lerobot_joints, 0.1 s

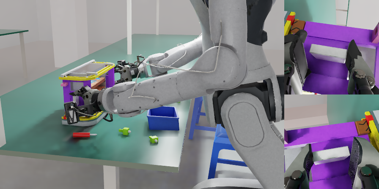R joints -79 -56 54 -84 31 -9 -2, 493 -156 100, 88 41 -23, -21 -9 -97, 45. L joints 88 -73 -72 -82 -15 -8 -6, 484 178 101, 91 -35 -22, 21 -8 97, 45. Camera -28 1159 452, 25 -92 -29, -97 -26 0
{"right_j1.pos": -78.9, "right_j2.pos": -56.3, "right_j3.pos": 54.4, "right_j4.pos": -84.2, "right_j5.pos": 30.9, "right_j6.pos": -8.8, "right_j7.pos": -2.4, "right_grip.pos": 38, "left_j1.pos": 87.8, "left_j2.pos": -72.9, "left_j3.pos": -71.8, "left_j4.pos": -81.9, "left_j5.pos": -14.7, "left_j6.pos": -8.3, "left_j7.pos": -5.9, "left_grip.pos": 37}

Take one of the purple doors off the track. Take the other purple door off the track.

{"right_j1.pos": -78.5, "right_j2.pos": -56.1, "right_j3.pos": 54.5, "right_j4.pos": -84.0, "right_j5.pos": 31.1, "right_j6.pos": -8.6, "right_j7.pos": -1.7, "right_grip.pos": 0, "left_j1.pos": 87.2, "left_j2.pos": -72.4, "left_j3.pos": -72.0, "left_j4.pos": -81.3, "left_j5.pos": -15.5, "left_j6.pos": -8.6, "left_j7.pos": -7.4, "left_grip.pos": 0}
